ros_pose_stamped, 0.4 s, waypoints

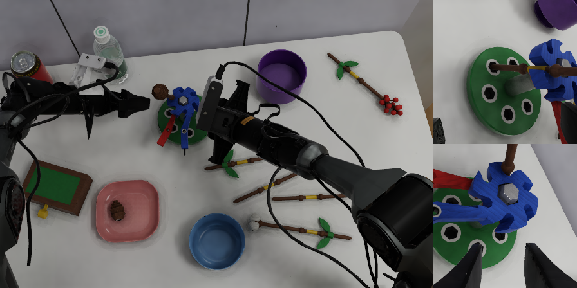R 415 -34 131, 61 45 -65, 79 -43 44, 30. L 477 123 104, 19 -76 -62, -50 -62 61, 85. Camera 17 -1 1018, 35 -4 -94, -12 -99 0
right_pose: {position: {x: 0.4154, y: -0.0339, z: 0.1309}, orientation: {x: -0.734, y: -0.535, z: -0.418, w: 0.004}}
right_gripper: {position: 0.0297}
left_pose: {position: {x: 0.4772, y: 0.1229, z: 0.1044}, orientation: {x: 0.878, y: -0.196, z: 0.197, w: 0.389}}
left_gripper: {position: 0.0853}

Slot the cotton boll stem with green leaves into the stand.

right_pose: {position: {x: 0.3129, y: -0.0957, z: 0.0816}, orientation: {x: -0.797, y: -0.577, z: -0.165, w: -0.059}}
right_gripper: {position: 0.0295}
left_pose: {position: {x: 0.4770, y: 0.1228, z: 0.1044}, orientation: {x: 0.878, y: -0.196, z: 0.198, w: 0.389}}
left_gripper: {position: 0.0851}
